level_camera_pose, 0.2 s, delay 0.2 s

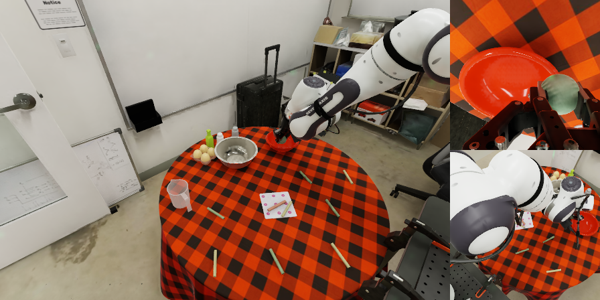R 235 597 812, -14 94 32, -91 1 -42, 32. Camera 709, -3 62 78, 100 4 0
R559649453486594532409501458032

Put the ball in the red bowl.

R562652467482590541408499462000
